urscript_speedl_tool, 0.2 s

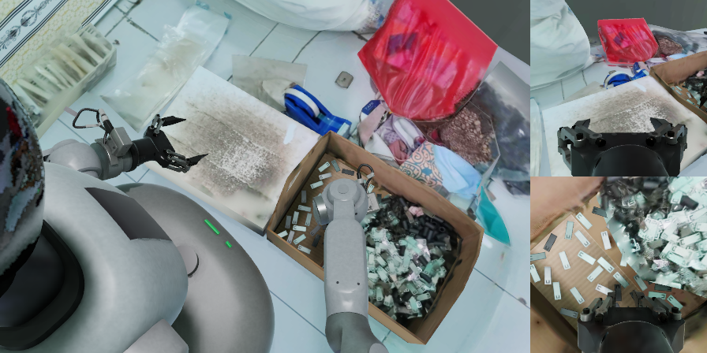R 173 1319 240, 6 100 2, 28 1 -96, 27. L -157 1123 408, 67 61 43, 53 0 -85, 97. Camera 1355, 0 96 27, 100 0 0

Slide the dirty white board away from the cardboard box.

speedl(in_tool([0.151, 0.177, -0.168, -0.01, -0.01, 0.00]), a=5) # right
rq_move(149) # right
speedl(in_tool([0.000, 0.001, 0.000, 0.00, 0.00, 0.02]), a=5) # left
rq_move(0) # left
